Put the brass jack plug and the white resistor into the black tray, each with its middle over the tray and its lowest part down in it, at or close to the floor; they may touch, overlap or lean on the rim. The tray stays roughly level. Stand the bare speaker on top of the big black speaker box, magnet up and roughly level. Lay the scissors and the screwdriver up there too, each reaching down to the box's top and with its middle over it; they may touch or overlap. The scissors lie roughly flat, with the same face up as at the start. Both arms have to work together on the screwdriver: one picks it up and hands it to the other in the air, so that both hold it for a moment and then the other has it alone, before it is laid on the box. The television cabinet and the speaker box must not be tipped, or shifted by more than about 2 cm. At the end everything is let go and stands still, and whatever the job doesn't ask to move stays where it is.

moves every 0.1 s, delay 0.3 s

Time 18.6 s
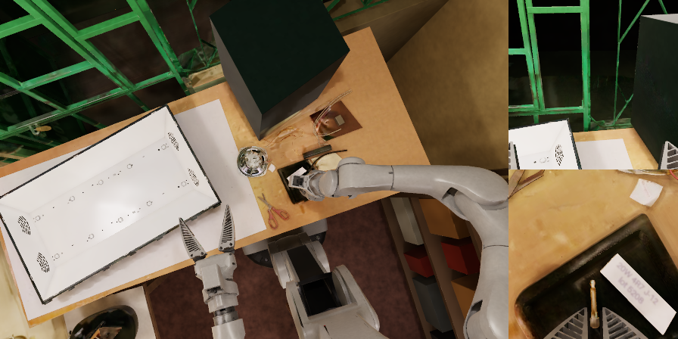C585 R546788258486599502515500599009e628681242 L467707238474534591596501527119e475658077

hold
R501500500499500500514
R501500500499500500514
R501499502500500500509
R500498503e500485510
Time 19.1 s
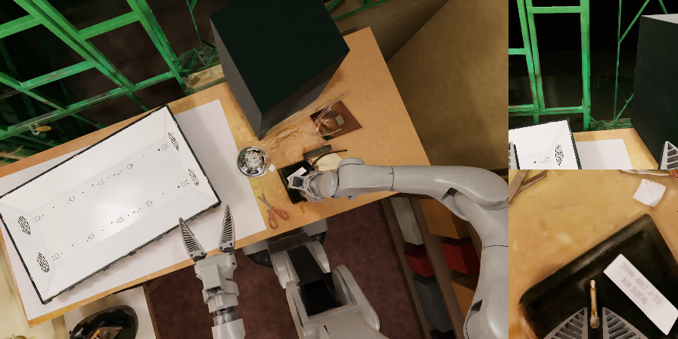C585 R546789257486599502515501599011e628681242 L467707238474534591596501527119e475658077

R497487497501503501500e503484510
R492471500503507503500
R493481486502510503540
R494494476501514503540
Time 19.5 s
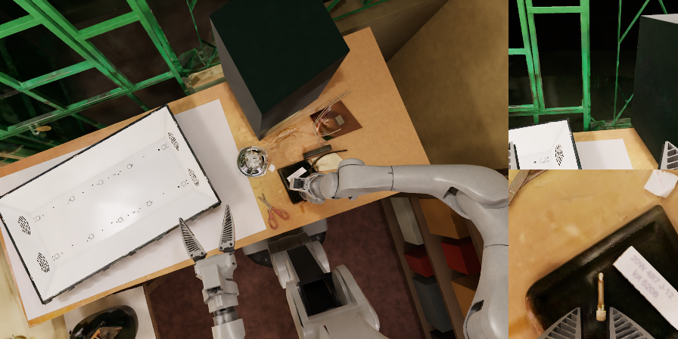C585 R547788256486599501515501599021e629680243 L467707238474534591596501527119e475658077

R492501468500516504540e513508488
R492502468501516505540e514507488
R491501471501514505534
R492503468500512505517
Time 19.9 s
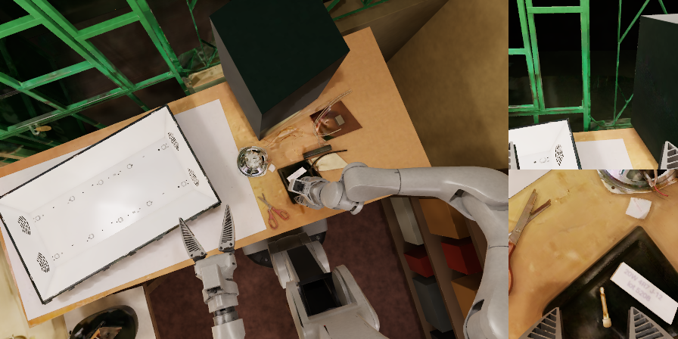C585 R542781252482598508531498595061e631680242 L467707238474534591596501527119e475658077

R493505466500509504505
R494506465500507504500
R490503470501506505500
R485496483503506506500e476456542
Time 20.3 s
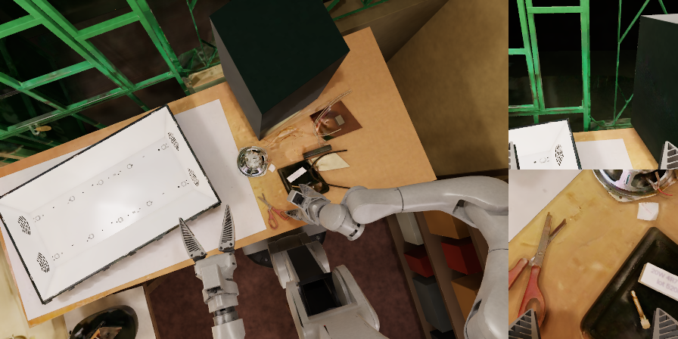C585 R538780243476596516548498588099e635682238 L467707238474534591596501527119e475658077

R483493492505505506500e465457542
R482491497505503505500
R488495494503502504500
R495498497
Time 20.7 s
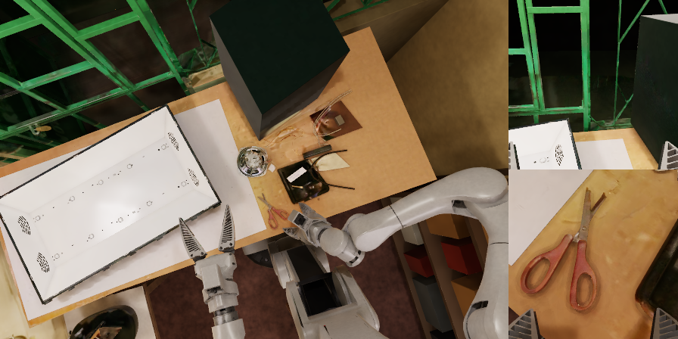C585 R536784229472594518555500584099e632675244 L467707238474534591596501527119e475658077

R500500496e480487510
R503502495501501500500e476485511
R500501495
R501502496
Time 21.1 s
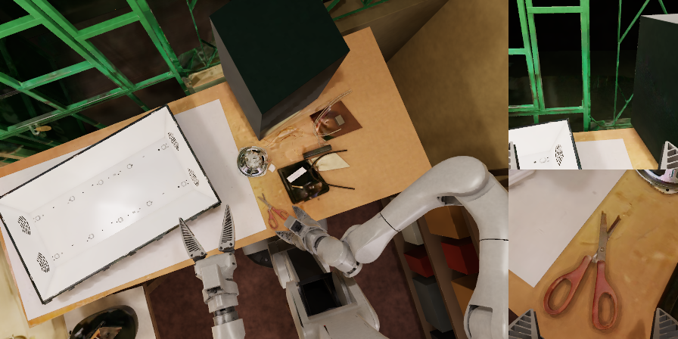C585 R531782226467592522557501582099e621667252 L467707238474534591596501527119e475658077

R505504496501501499500e483491505
R507504498e480489506
R503502500502501500500
R505503500
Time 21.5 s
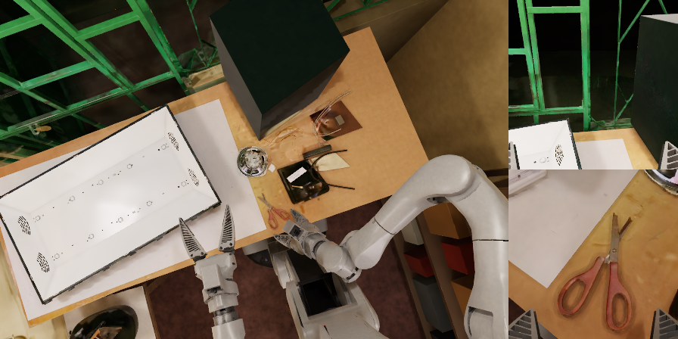C585 R529782223466591522557501582099e614664255 L467707238474534591596501527119e475658077

R506503502
R508503505
R510504506
R510504506
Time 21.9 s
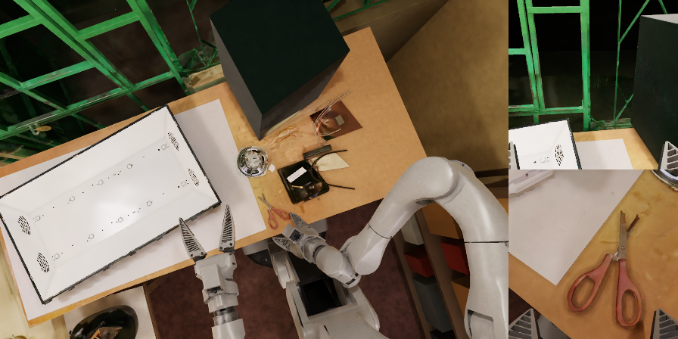C585 R527782221464591523557502582099e607662256 L467707238474534591596501527119e475658077

R510504506
R506502504
R504501503
R502501502
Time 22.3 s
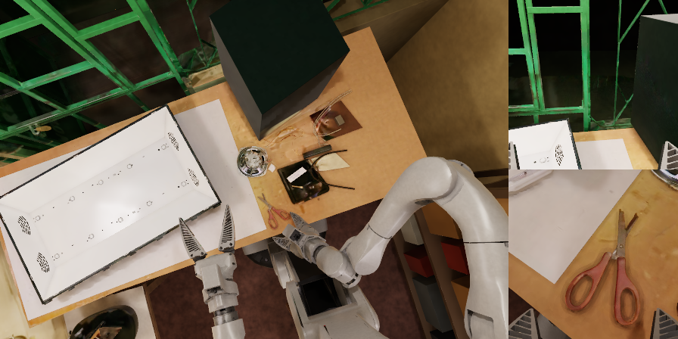C585 R528782221465591523557501582099e606661256 L467707238474534591596501527119e475658077

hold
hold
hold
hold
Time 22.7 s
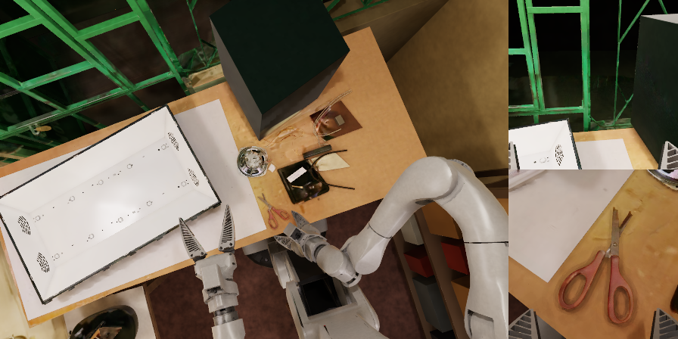C585 R529783222466591524558500582099e606661257 L467707238474534591596501527119e475658077

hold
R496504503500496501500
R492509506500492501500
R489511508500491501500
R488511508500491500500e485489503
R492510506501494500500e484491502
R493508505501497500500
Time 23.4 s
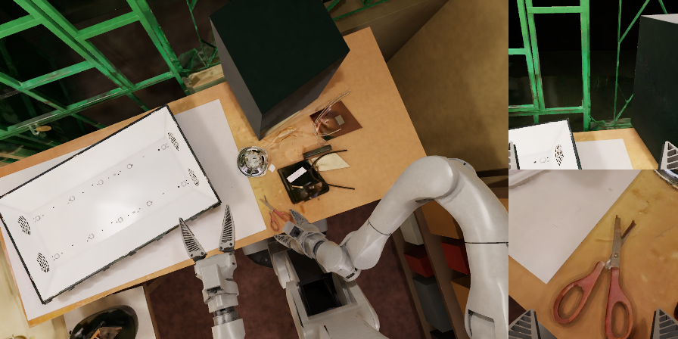C585 R528785223464591521553501585099e606659257 L467707238474534591596501527119e475658077

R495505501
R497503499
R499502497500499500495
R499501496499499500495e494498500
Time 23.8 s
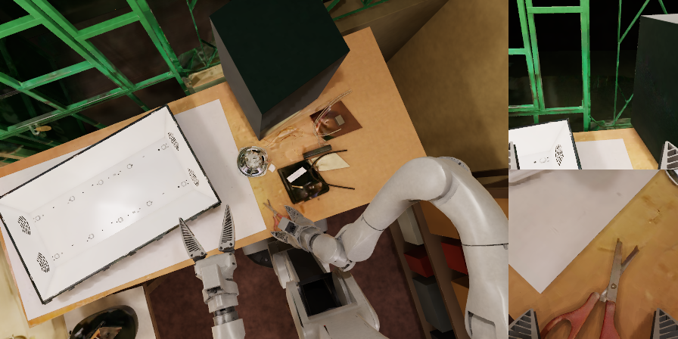C585 R525789226463591520547500588099e602657258 L467707238474534591596501527119e475658077

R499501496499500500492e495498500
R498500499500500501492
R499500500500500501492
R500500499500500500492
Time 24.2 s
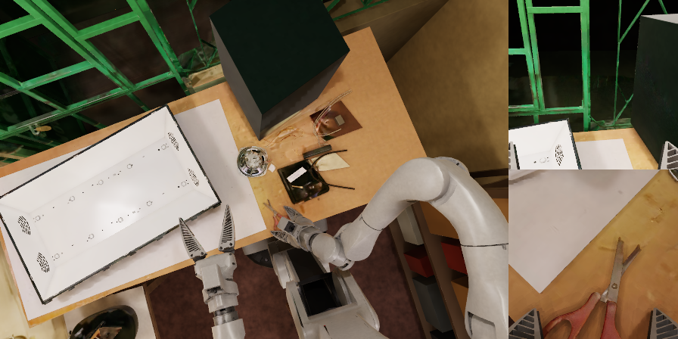C585 R525790226463591519547500588093e601657258 L467707238474534591596501527119e475658077

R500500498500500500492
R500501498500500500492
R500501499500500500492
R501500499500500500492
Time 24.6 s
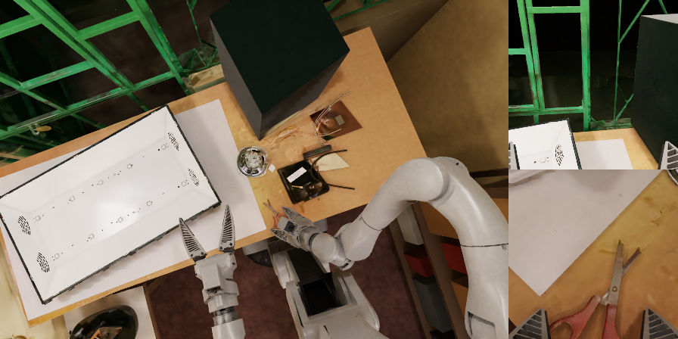C585 R524789226462591519547500588079e600657258 L467707238474534591596501527119e475658077

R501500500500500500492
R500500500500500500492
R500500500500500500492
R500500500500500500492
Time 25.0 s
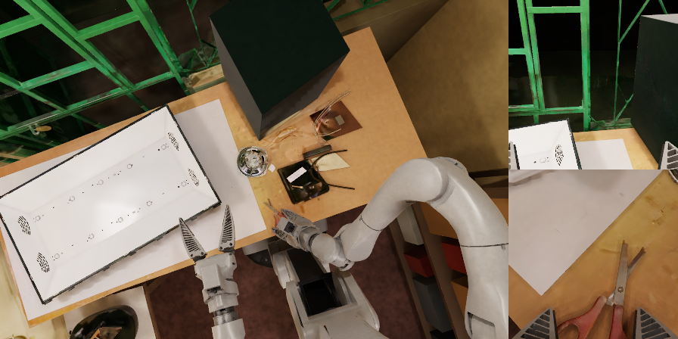C585 R524790226462591519547501588066e600657257 L467707238474534591596501527119e475658077

R500500500500500500495
R500500500500500500495
R501483500500500500506
R502465500
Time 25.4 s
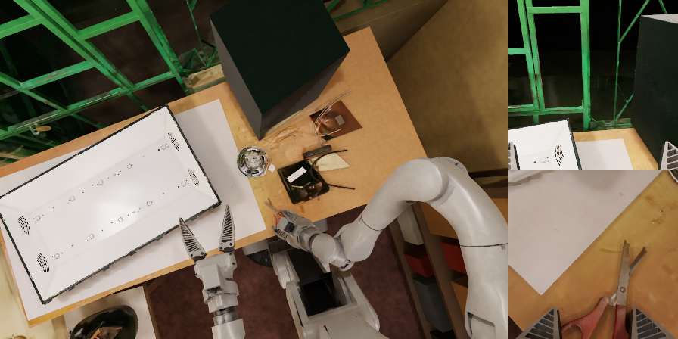C585 R524790226462591519547501588060e600656258 L467707238474534591596501527119e475658077

R504450510500500500492
R507444517501500500495
R509444527501501501492
R500500500500500500492
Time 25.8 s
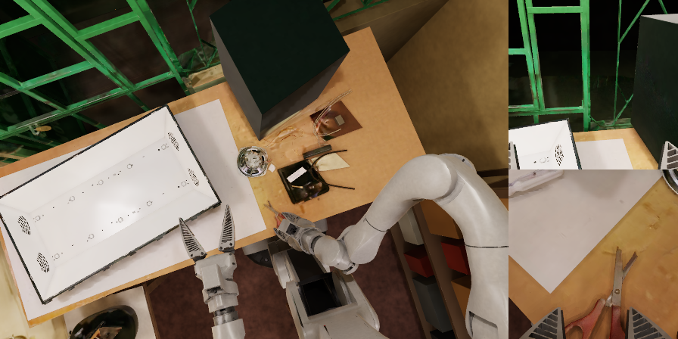C585 R526781225463591519547501588053e601651259 L467707238474534591596501527119e475658077

R500500500500500500492
R503496494499499500492
R501491503500500500492
R500498501500500500492
